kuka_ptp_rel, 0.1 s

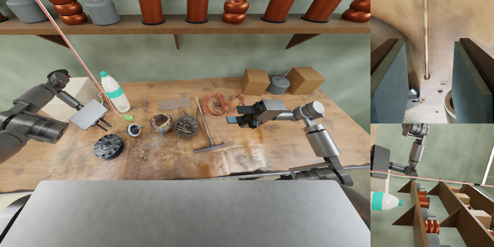R joints 131 -70 68 78 127 -78 9, 367 -187 274, -12 98 16, -15 -18 97, 68. L joints -148 -67 123 -28 -72 100 -58, 456 458 58, -24 -54 -81, 90 -43 2, 21. Torso joints 229. Base. Head 0 54. Camera 77 1 633, 58 1 -82, 0 -100 -1

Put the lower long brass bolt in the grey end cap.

L: PTP_REL {A1 -0.11, A2 -0.22, A3 -0.21, A4 0.56, A5 0.30, A6 -0.11, A7 0.30}
L: GRIP(19.4)
